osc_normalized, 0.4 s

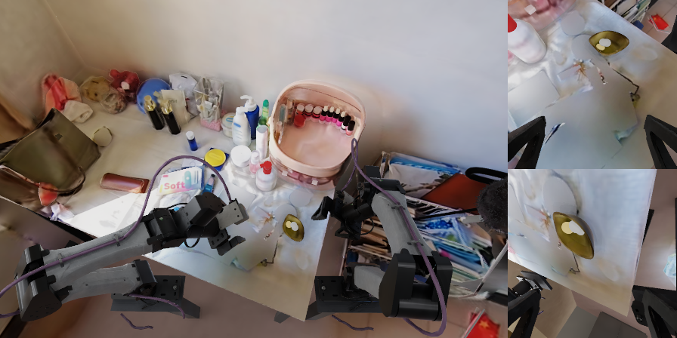R 166 -234 120, -3 53 -85, -37 -79 -48, 89. L 146 40 167, 28 -60 -75, -91 -41 -1, 89. Camera -137 -22 972, 50 1 -86, 1 -100 -1

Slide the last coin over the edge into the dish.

[-0.005, 0.003, 0.005, 0.003, -0.002, 0.008, -1.00, 0.000, 0.000, 0.000, 0.000, 0.000, 0.000, -0.99]
